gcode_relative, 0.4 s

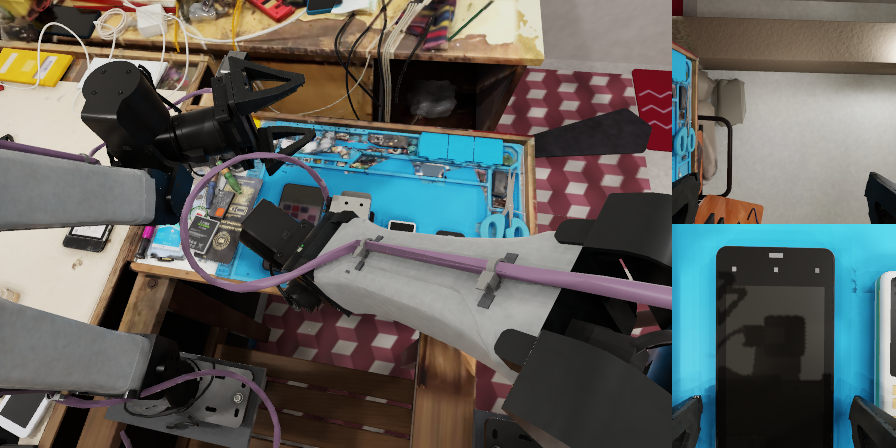R 218 54 24, 41 -2 -91, -1 -100 2, 77. L 333 121 213, 40 -92 0, 2 1 100, 86. Camera 51 -2 560, 37 14 -92, 17 -98 -8

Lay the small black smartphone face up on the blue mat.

T1 G91 G1 X0.5 Y-2.4 Z24.8 A0.3 B0.2 C-1.7 S77.9
T2 G91 G1 X0.3 Y0.0 Z0.1 A0.0 B0.0 C0.0 S87.0
